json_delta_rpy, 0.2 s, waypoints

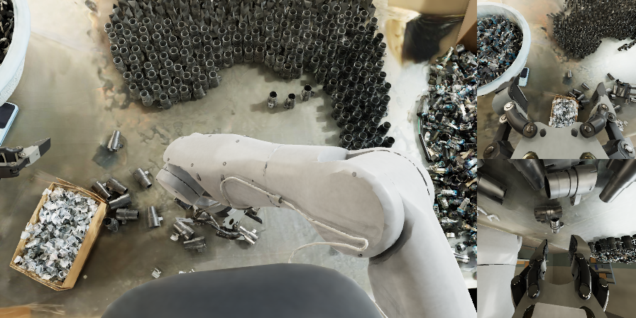R 314 -34 61, -27 -35 -90, 79 -62 0, 40. L 460 351 282, 80 -21 -57, -25 -97 1, 121. Camera 181 -8 935, 31 -2 -95, -6 -100 0

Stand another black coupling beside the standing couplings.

{"right": {"position": {"x": -0.9, "y": 0.3, "z": -1.6}, "rotation": {"roll": 0.1, "pitch": 0.1, "yaw": -0.2}, "grip": 0.33}}
